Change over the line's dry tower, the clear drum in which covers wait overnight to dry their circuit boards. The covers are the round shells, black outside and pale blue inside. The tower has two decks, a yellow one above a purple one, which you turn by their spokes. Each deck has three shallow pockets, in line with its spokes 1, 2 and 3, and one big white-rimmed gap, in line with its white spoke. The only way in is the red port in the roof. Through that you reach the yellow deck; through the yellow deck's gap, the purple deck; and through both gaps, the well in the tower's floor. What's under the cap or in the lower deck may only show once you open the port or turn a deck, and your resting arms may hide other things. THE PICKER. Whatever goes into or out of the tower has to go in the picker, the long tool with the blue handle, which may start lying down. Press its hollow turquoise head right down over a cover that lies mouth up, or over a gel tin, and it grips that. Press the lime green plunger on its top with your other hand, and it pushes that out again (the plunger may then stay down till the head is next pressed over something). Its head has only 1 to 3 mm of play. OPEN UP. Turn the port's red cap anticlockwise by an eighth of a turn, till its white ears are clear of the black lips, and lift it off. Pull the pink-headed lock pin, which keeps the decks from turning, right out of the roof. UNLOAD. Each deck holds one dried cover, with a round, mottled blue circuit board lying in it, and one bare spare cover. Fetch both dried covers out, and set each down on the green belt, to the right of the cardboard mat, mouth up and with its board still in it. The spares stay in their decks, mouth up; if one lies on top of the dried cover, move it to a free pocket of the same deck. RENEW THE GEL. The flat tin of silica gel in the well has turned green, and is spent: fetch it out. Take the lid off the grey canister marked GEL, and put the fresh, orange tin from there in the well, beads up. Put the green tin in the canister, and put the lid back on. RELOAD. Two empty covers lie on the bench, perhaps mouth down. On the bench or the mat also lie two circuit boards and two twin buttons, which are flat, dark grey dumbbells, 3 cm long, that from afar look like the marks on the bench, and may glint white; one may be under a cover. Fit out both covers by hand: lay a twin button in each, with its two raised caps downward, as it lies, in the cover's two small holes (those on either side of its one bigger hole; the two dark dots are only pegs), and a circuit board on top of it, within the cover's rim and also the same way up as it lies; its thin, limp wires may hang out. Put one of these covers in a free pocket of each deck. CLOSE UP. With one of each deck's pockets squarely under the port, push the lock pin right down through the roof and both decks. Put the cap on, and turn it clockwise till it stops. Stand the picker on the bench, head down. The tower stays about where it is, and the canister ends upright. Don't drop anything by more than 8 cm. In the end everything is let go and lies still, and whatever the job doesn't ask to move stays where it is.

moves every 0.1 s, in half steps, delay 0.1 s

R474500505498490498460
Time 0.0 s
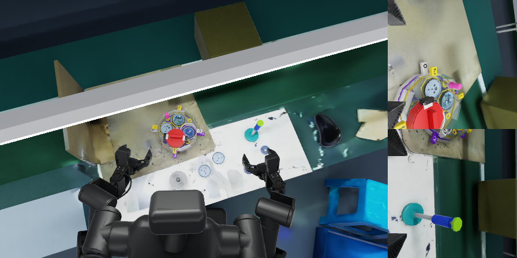C571 R575787322481558579597499524108e569775200 L441790327518559579598500479108e410777210

R449500511496480496460
R407498521494462492460
R377498527491450488460
R364500532489446487468
R362498532489444487478
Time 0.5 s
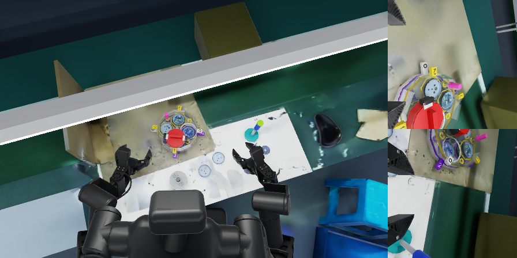C571 R555788326464565567587496550057e581773211 L441790327518559579598500479108e410777210

R364496534491444488489
R368496533491444488500
R368496533491446486500
R370494537493446486500
R366492535493444486500
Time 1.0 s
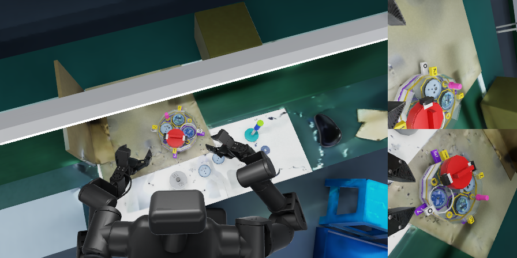C571 R520789333444574537552496585041e592764247 L441790327518559579598500479108e410777210

R370494537493446486500
R374504535493452488500
R380518533493458488500e430444614
R415532521498476492500e444472567
R451536513500490496500
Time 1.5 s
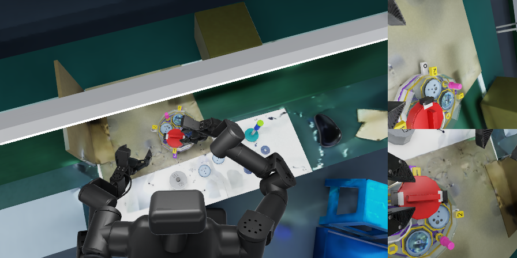C571 R488792340442581507512500599041e582752279 L441790327518559579598500479108e410777210

R480524501
R492508500
hold
hold
hold
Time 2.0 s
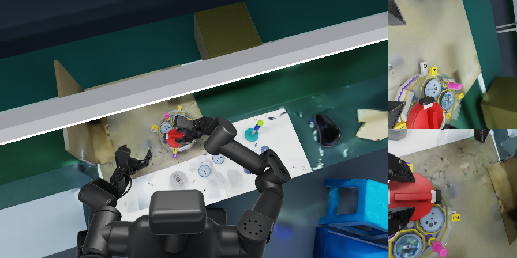C571 R484796341443582505510501600041e578752282 L441790327518559579598500479108e410777210

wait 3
R490512501
R482524501
R478530497
R480532495
R488520497
R498508496
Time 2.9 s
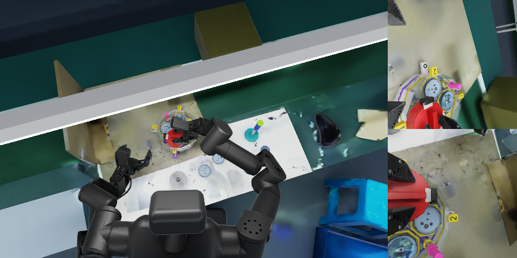C571 R480800342443582506509500600041e575753282 L441790327518559579598500479108e410777210

R500502498500502500460
R500502498500500500460
R500502496500500500470
R502502502502502500489
R504502502500502500489
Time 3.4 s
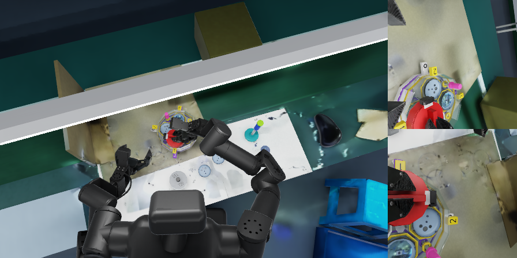C571 R479801341443582505509500600012e575754282 L441790327518559579598500479108e410777210

R504502502500500500489
hold
hold
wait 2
R502500500500488498490
R502500500500474498490
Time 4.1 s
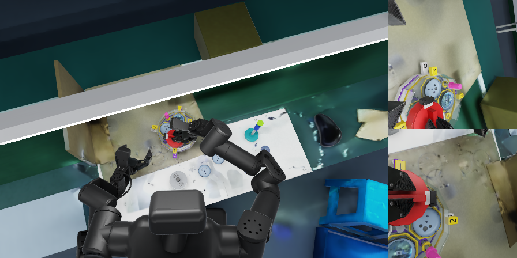C571 R479801341443582505509500600012e575754282 L441790327518559579598500479108e410777210

R502502500500460498490
R500502496500450500490
R500502498500448500490
R500502500500448498490
R500502500500448498490
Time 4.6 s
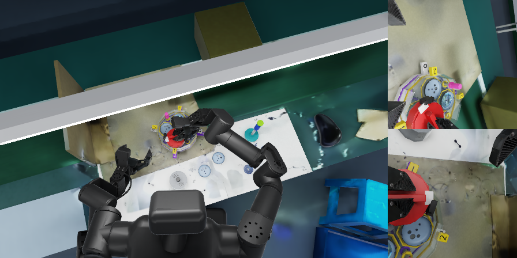C571 R480801340445582482469500595012e574746288 L441790327518559579598500479108e410777210

R498500498500448498490
R498502500500460498490
R498502502500470498490
R498500500502484500490
R496500502
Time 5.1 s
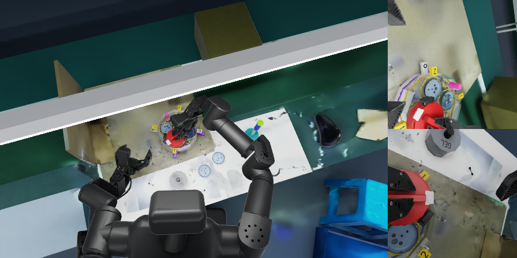C571 R480801340455582464437500578012e563741294 L441790327518559579598500479108e410777210

hold
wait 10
R496478502
R496454502
R510428503502506496490
R522418503504510492490
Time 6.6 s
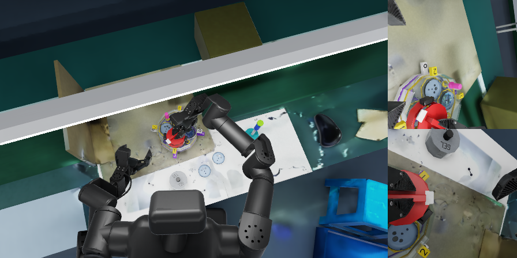C571 R481796341456582464438501578012e565739295 L441790327518559579598500479108e410777210

R556414507509528481490
R587414509514544471490e590428489
R605416510516552467490e585420485
R609422508516552465490
R613460510515558475490
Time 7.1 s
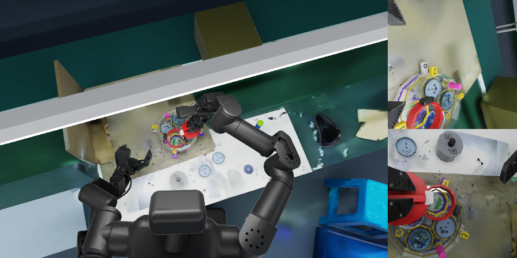C571 R498779344465592483467504594012e581727293 L441790327518559579598500479108e410777210

R617494510513562485490
R606548504508556502490
R584584501507548514490
R574612492503544522490
R564618490503538526490
